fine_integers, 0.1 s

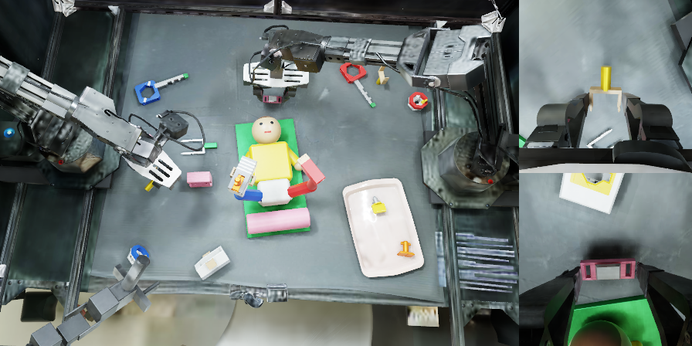R 163 3 27, 0 0 -100, -1 -100 0, 46. L -68 262 59, 0 -2 -100, 56 83 -2, 38. Camera -292 25 909, 28 0 -96, 5 -100 1
16267,294,2704,-31381,182,61,4630,-6819,26191,5853,9159,30027,-292,3777

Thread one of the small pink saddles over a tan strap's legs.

16300,480,2191,-31419,197,81,160,-6819,26175,5864,9157,30031,-279,0
